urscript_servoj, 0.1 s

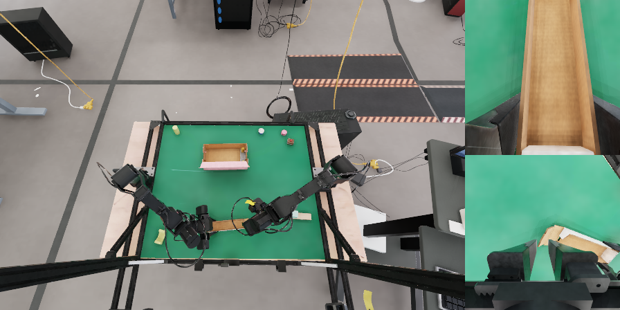R joints 32 107 71 -36 5 88, -197 -108 55, -7 31 -95, -53 79 30, 16. L joints -42 113 55 1 -32 -39, -216 90 11, 8 -70 -71, -99 -10 -1, 45. Camera -302 -5 1027, 41 1 -91, 1 -100 -1
servoj([0.5606, 1.8622, 1.2364, -0.6365, 0.0957, 1.5299]) # right
rq_move(203) # right
servoj([-0.7323, 1.9800, 0.9531, 0.0222, -0.5624, -0.6746]) # left
rq_move(111) # left

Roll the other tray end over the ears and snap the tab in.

servoj([0.5954, 1.7956, 1.1293, -0.5651, 0.1408, 1.9399]) # right
rq_move(219) # right
rq_move(128) # left
